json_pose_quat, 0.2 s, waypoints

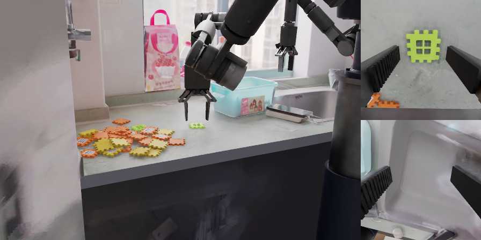R 466 -414 138, -1 4 -100, -4 -100 -4, 75. L 512 132 30, -1 2 -100, -67 -74 -1, 66. Camera -306 1113 409, 65 -71 -29, -74 -67 0
{"right": {"position": [0.466, -0.414, 0.138], "rotation": [0.019, -1.000, 0.019, 0.006], "gripper": 0.075}, "left": {"position": [0.512, 0.132, 0.030], "rotation": [0.007, -0.932, 0.362, 0.006], "gripper": 0.066}}

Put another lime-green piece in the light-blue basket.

{"left": {"position": [0.513, 0.129, 0.027], "rotation": [0.008, -0.933, 0.360, 0.006], "gripper": 0.068}}
